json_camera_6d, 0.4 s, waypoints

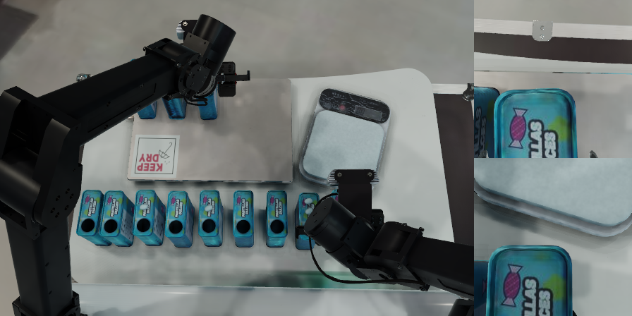R 181 101 802, 4 -19 98, 100 0 -4, 35. L -63 -143 876, 2 -12 99, 100 -3 -2, 51. Camera 872, -4 -36 -93
{"right": {"position": [0.181, 0.101, 0.802], "rotation": [-0.005, -0.982, -0.187, 0.999, 0.002, -0.035], "gripper": 0.035}, "left": {"position": [-0.063, -0.143, 0.876], "rotation": [-0.032, -0.993, -0.115, 0.999, -0.030, -0.020], "gripper": 0.051}}

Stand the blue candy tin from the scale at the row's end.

{"right": {"position": [0.184, 0.106, 0.805], "rotation": [-0.010, -0.986, -0.169, 0.999, -0.002, -0.048], "gripper": 0.047}, "left": {"position": [-0.062, -0.143, 0.876], "rotation": [-0.031, -0.993, -0.114, 0.999, -0.029, -0.022], "gripper": 0.023}}
